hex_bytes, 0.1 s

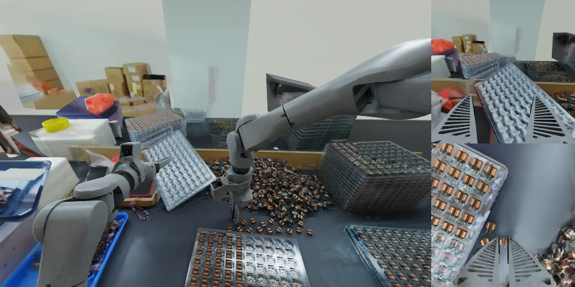R 80 579 431, 0 100 0, -34 0 94, 17. L -243 397 566, 0 34 94, 100 0 0, 119. Base. Camera 600, 0 50 87, 100 -1 0

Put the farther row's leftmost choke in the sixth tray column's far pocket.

7FA7F97ED800800800E1680080080080080080002C800800800
